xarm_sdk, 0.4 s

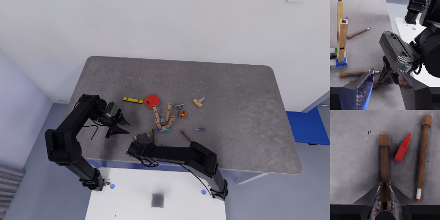R 203 80 17, 51 14 -85, 27 -96 0, 8. L 234 154 180, -21 -87 -45, -97 12 21, 32. Camera -108 -41 973, 50 3 -86, 5 -100 0
right.set_servo_cartesian([203.2, 80.0, 17.2, 179.7, -32.1, 16.0])
right.set_gripper_position(75)
left.set_servo_cartesian([233.9, 154.0, 180.5, 155.6, -60.3, -75.8])
left.set_gripper_position(313)

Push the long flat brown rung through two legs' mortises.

right.set_servo_cartesian([203.7, 74.2, 46.7, 180.8, -31.7, 17.1])
right.set_gripper_position(0)
left.set_servo_cartesian([239.1, 153.7, 156.3, 165.0, -59.6, -86.7])
left.set_gripper_position(316)
